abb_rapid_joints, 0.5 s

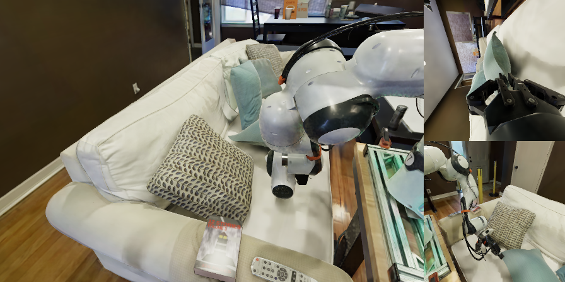R joints 30 81 -30 -116 -79 135 101, 373 -304 289, 10 -97 -22, 5 22 -97, 22. Camera 336 594 961, 34 -74 -58, -92 -39 -4
MoveAbsJ [29.6,80.8,-30.2,-115.7,-79.5,134.7,101.2], vmax, fine, tool0;
g_MoveTo 22.3;

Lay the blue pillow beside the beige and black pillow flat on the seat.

MoveAbsJ [29.1,82.8,-30.6,-114.3,-80.5,134.2,101.0], vmax, fine, tool0;
g_MoveTo 0.0;
